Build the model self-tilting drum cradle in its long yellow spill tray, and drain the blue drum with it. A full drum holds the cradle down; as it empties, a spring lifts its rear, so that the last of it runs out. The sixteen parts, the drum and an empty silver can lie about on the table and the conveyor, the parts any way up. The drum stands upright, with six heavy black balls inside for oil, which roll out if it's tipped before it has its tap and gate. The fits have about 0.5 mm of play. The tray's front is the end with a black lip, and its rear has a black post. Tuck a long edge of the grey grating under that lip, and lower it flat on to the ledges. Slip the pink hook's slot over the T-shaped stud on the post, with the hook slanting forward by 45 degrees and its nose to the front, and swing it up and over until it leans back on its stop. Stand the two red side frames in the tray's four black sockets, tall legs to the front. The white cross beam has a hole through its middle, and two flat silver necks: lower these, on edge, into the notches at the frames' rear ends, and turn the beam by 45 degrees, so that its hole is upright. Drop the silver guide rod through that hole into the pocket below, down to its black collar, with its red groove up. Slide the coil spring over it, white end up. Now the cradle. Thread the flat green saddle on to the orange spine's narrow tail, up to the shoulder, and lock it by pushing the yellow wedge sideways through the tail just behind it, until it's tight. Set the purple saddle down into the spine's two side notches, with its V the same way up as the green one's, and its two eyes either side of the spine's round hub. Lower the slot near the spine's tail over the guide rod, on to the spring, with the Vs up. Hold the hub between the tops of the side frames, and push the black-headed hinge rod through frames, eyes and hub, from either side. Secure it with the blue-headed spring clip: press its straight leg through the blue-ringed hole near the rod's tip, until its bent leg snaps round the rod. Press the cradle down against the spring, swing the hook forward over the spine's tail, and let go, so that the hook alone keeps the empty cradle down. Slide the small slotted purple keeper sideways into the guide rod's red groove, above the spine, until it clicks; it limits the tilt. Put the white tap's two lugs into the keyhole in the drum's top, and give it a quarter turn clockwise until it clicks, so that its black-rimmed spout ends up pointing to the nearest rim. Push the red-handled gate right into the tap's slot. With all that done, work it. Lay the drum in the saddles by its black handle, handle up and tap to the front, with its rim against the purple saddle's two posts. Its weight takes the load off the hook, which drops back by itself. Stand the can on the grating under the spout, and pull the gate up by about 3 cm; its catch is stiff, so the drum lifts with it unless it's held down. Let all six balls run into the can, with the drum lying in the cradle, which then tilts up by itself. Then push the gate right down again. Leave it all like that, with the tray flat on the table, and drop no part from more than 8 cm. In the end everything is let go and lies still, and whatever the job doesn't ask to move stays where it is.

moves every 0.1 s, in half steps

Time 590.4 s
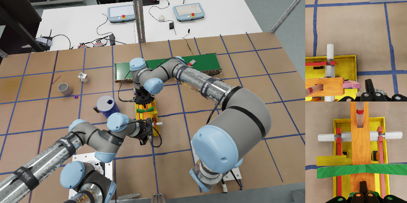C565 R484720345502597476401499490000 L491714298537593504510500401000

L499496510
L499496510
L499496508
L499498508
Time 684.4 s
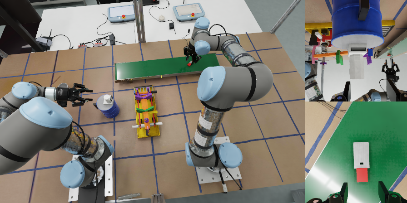C565 R564724434500600500565500424048 L411694353592538513487500599056

R505528505
R504526502
R504522502
R502520500
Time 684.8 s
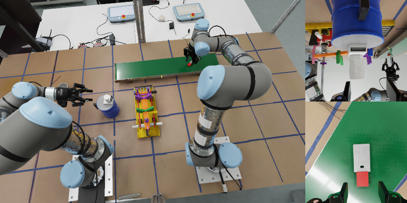C565 R565727435500600500565500424048 L411694353592538513487500599056

R502520500
R502518500
R502518500
R502516500
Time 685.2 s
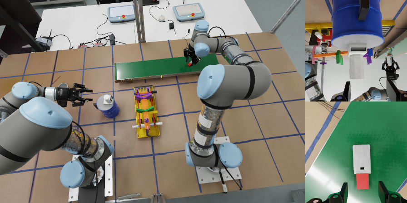C565 R565728435500600500565500424048 L411694353592538513487500599056

R500516500
R500516500
R500514500
R500512500
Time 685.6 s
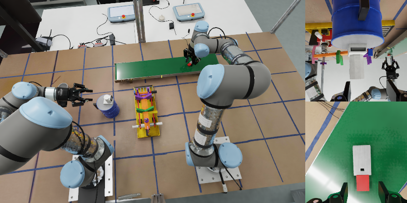C565 R565729435500600500565500424048 L411694353592538513487500599056

R500512500
R500512498
R500512498
R500512498
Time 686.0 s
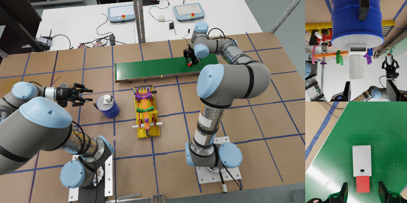C565 R565731435500600500565500424048 L411694353592538513487500599056

R500510500
R500510500
R500510500
R500510500
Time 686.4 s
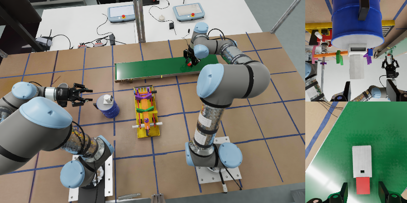C565 R565732435500600500565500424048 L411694353592538513487500599056

R500508500
R500506500
hold
hold
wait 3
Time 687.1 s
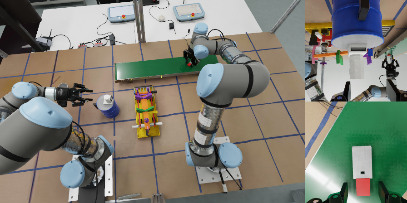C565 R565733435500600500565500424048 L411694353592538513487500599056

hold
hold
R500498498500500500460
R500498498500500500460
R500498500500500500460
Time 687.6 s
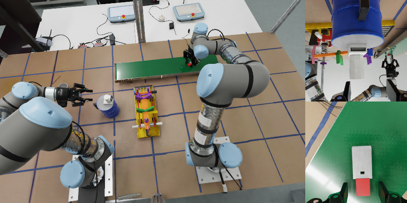C565 R565733435500600500565500424041 L411694353592538513487500599056

hold
R500498500500500500466
R500498500500500500480
R500498500500500500481
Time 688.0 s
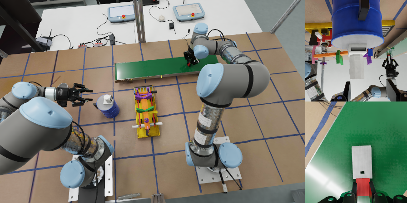C565 R565732435500600499565500424020 L411694353592538513487500599056

R500498500500500500481
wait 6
R500488500
R500476500
R500466500
R500458500
R500454500
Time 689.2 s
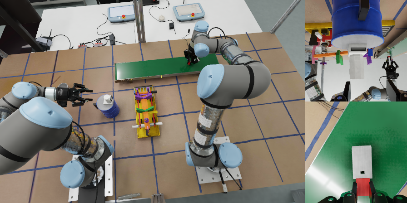C565 R565729435500600499565500424019 L411694353592538513487500599056

R500462500
R500472500
R500484500
R500492498
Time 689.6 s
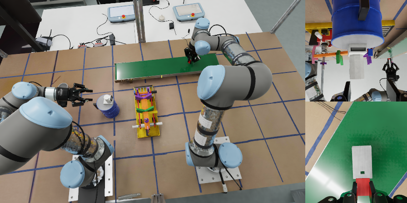C565 R565725435500600499565500424019 L411694353592538513487500599056

hold
hold
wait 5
L500500500506502501500
L498500500514506504500
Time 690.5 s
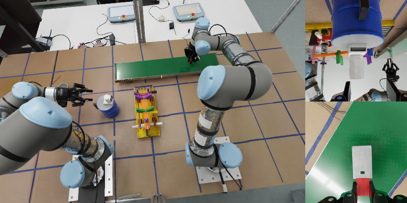C565 R565725435500600499565500424019 L411694353592538513487500599056

L496500500524512505500
L494500499533516506500
L492500499545520510500
L490502499553524511500
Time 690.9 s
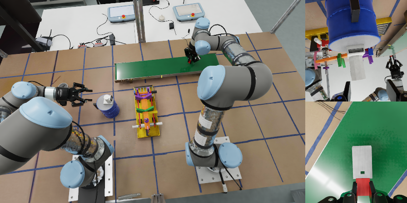C565 R565725435500600499565500424019 L410694353591539512493486599056

L488502499561528512500
L486504500567532512500
L484504500573536513500
L482504500577538514500
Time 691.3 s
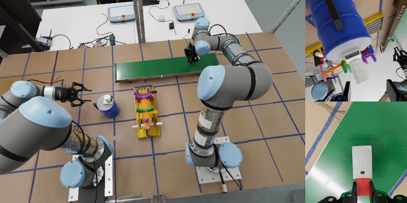C565 R565725435500600499565500424019 L409695353591540511506460592056

L482504498581540514500
L482504498583540514500
L482504498585542513500
L482504498583542512500
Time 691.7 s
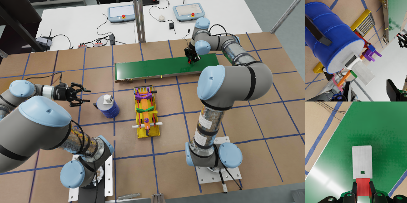C565 R565725435500600499565500424019 L407695352590542510523433570056

L482504498583542512500
L482504500579540512500
L482504500575540511500
L482504500569538511500
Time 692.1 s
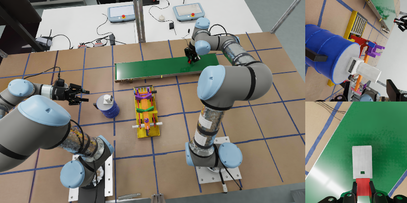C565 R565725435500600499565500424019 L405696352590543509537416539056

L484504500563534510500
L486504498558530507500
L488504499548526506500
L490502499540522505500
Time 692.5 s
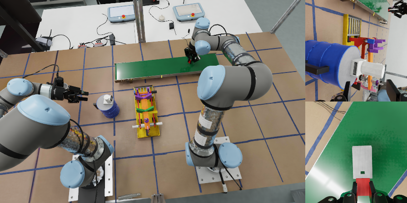C565 R565725435500600499565500424019 L404696352589544508543411515056

L492502501528516503500
L494500501518510502500
L496500501510506501500
hold
